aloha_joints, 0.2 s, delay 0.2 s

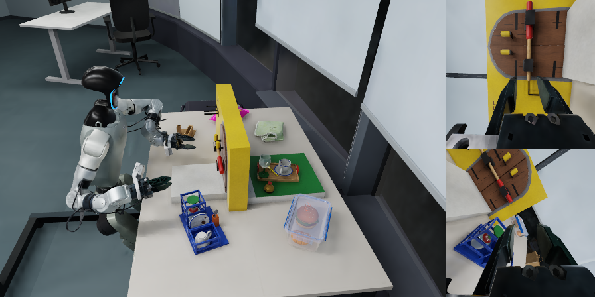R joints 15 -27 -43 -23 -2 -28 44, 246 -255 193, 94 35 1, 17 -48 86, 32. L joints -70 52 -96 -42 -8 71 51, 329 37 153, 91 -40 8, 8 -1 -100, 31. Camera 367 -1108 909, 6 82 -57, 100 -8 0
[-1.226, 0.907, -1.670, -0.733, -0.148, 1.236, 0.895, 0.37, 0.255, -0.463, -0.752, -0.402, -0.033, -0.490, 0.762, 0.39]

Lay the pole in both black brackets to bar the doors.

done
